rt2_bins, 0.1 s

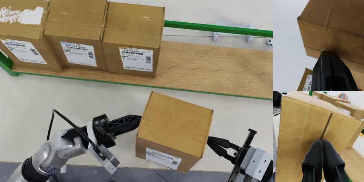R 233 -169 225, 37 93 -6, 92 -35 20, 0. L 255 -23 223, 42 -89 16, -24 -28 -93, 0. Camera 136 -35 827, 29 4 -96, 14 -99 0

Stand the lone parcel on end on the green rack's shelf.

0 129 128 131 129 126 128 255 128 128 131 127 126 128 255
